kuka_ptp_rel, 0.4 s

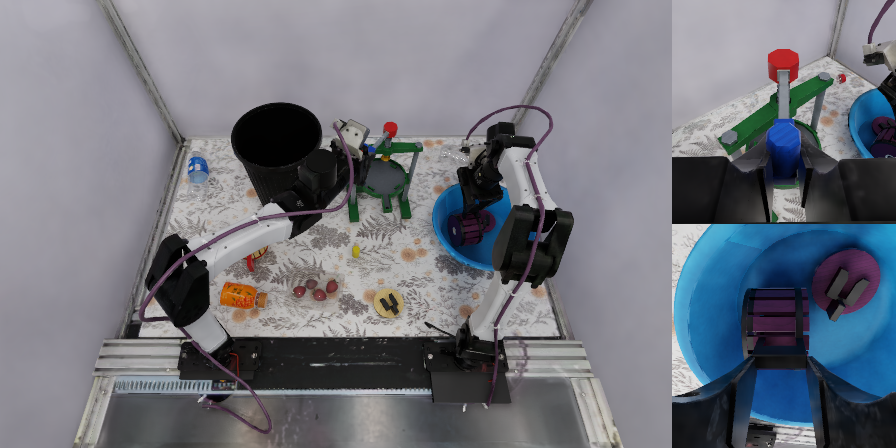R joints -9 109 96 -65 -6 -18, 374 -357 140, 23 6 -97, 18 -98 -1, 42. L joints -46 95 76 18 -10 -1, 391 -58 330, 81 -59 -2, -59 -81 2, 16. Camera -177 8 961, 51 1 -86, 1 -100 -1

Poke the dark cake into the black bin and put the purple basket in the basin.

R: PTP_REL {A1 -0.01, A2 0.29, A3 -0.33, A4 0.03, A5 -0.06, A6 0.05}
R: GRIP(58.3)
L: PTP_REL {A1 0.34, A2 2.74, A3 3.26, A4 -0.51, A5 0.38, A6 0.04}
L: GRIP(0.0)
